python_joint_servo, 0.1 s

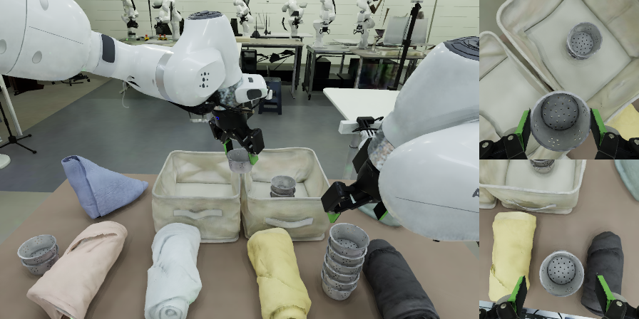R joints 13 -51 18 -159 9 132 14, 344 -228 205, 41 7 -91, 17 -99 0, 87. L joints -29 12 -8 -100 1 131 2, 563 -15 208, 26 -22 -94, -62 -78 1, 75. Camera -103 -22 562, 88 2 -48, 3 -100 2
right.servo_j([0.225, -0.882, 0.308, -2.780, 0.149, 2.309, 0.253])
right.gripper.move(0.087)
left.servo_j([-0.501, 0.210, -0.140, -1.742, 0.014, 2.284, 0.027])
left.gripper.move(0.075)

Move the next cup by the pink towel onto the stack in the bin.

left.servo_j([-0.530, 0.327, -0.141, -1.580, 0.052, 2.231, -0.006])
left.gripper.move(0.035)
